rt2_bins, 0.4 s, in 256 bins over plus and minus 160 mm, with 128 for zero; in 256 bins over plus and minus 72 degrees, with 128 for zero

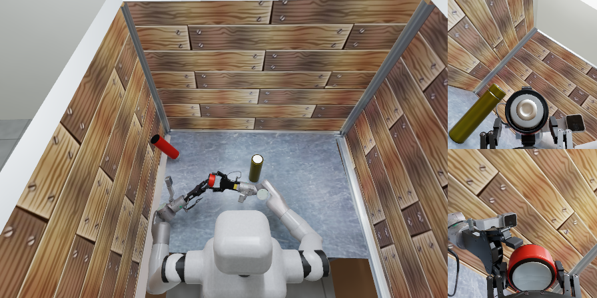R 413 109 242, 15 96 24, 66 -27 70, 68. L 403 143 227, 42 -83 37, -73 -6 68, 69. Camera -104 47 1302, 56 0 -83, -3 -100 -2

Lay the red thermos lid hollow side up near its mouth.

0 128 128 128 128 128 128 100 134 116 133 128 128 128 0
